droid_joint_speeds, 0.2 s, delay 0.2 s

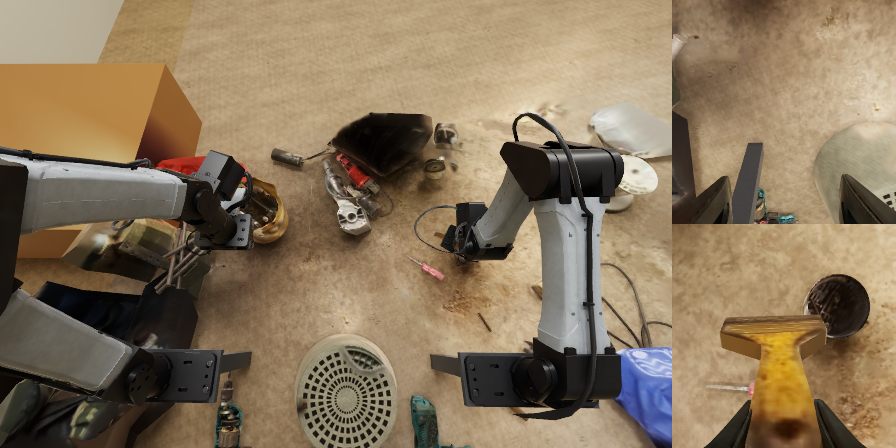R joints 1 159 50 40 14 26, 327 -344 229, 35 -24 -91, -47 -88 5, 29. L joints -18 106 44 -27 -1 -18, 255 226 434, 3 0 -100, 0 -100 0, 55. Camera 55 -1 1045, 37 2 -93, 1 -100 -1

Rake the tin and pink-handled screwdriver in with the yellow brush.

[-0.01, 0.00, 0.01, -0.01, 0.00, 0.00, 1.00, 0.00, 0.00, 0.00, 0.00, 0.00, 0.00, 0.44]
